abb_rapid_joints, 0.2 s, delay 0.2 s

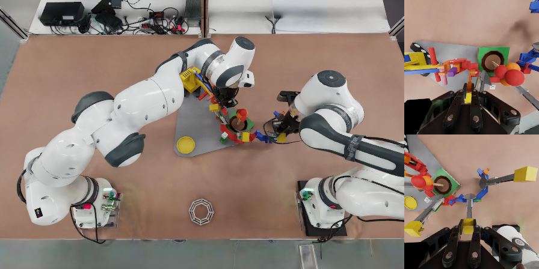R joints 33 -39 9 -162 12 122 35, 219 -309 239, -8 4 -100, -3 -100 -4, 26. L joints -69 47 19 -65 -15 99 -4, 380 -67 184, -11 13 -99, -72 -69 -1, 11. Camera -83 20 1058, 34 0 -94, 0 -100 0
T_ROB_R: MoveAbsJ [32.5,-39.4,8.6,-162.5,12.4,121.5,34.5], vmax, fine, tool0;
T_ROB_R: g_MoveTo 26.1;
T_ROB_L: MoveAbsJ [-69.2,46.8,18.7,-64.7,-14.9,99.1,-4.4], vmax, fine, tool0;
T_ROB_L: g_MoveTo 11.2;

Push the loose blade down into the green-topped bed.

T_ROB_R: MoveAbsJ [32.9,-35.3,4.7,-159.6,8.0,121.4,18.0], vmax, fine, tool0;
T_ROB_R: g_MoveTo 0.0;
T_ROB_L: MoveAbsJ [-69.5,46.6,18.6,-64.9,-15.0,99.2,-4.5], vmax, fine, tool0;
T_ROB_L: g_MoveTo 0.0;
